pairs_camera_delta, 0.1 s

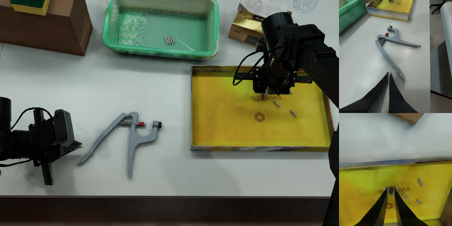R 227 -52 925, 0 31 95, 100 6 -2, 13. L -205 72 852, 73 7 68, 25 90 -36, 0. Camera 850, 2 -39 -92

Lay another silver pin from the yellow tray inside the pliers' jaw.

R: position x=+0 y=-2 z=+5 rotation rx=+0.9 ry=+0.2 rz=+0.4 grip=-3 | L: rotation rx=-0.1 ry=+0.0 rz=+0.0
